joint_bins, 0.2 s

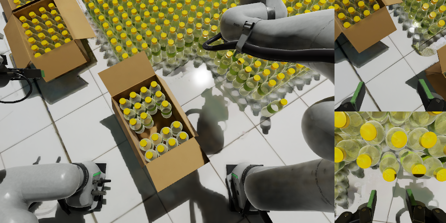R joints 8 8 1 -119 -1 127 56, 562 -302 220, 0 -1 -100, -70 -71 0, 54. L joints 5 -63 7 -161 2 127 10, 349 446 403, 48 1 -88, 1 -100 0, 91. Camera 59 -45 929, 28 4 -96, 1 -100 -4

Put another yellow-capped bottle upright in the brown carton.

127 129 128 128 128 130 126 153 128 128 128 128 128 128 128 255
